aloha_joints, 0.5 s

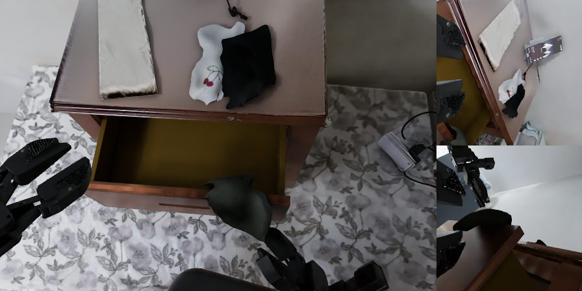R joints 44 -19 18 -121 -59 -11 60, 213 -34 368, 51 65 56, 77 -6 -63, 35. L joints 84 48 122 -153 115 38 -13, 315 248 565, 75 -52 -41, -57 -82 0, 29. Camera 149 -6 1051, 35 8 -93, 2 -100 -7
[1.461, 0.838, 2.134, -2.670, 1.999, 0.670, -0.229, 0.35, 0.766, -0.340, 0.307, -2.114, -1.023, -0.192, 1.044, 0.43]

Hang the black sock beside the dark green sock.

[1.461, 0.838, 2.134, -2.670, 1.999, 0.670, -0.229, 0.34, 0.811, -0.369, 0.270, -2.081, -1.062, -0.223, 1.110, 0.43]
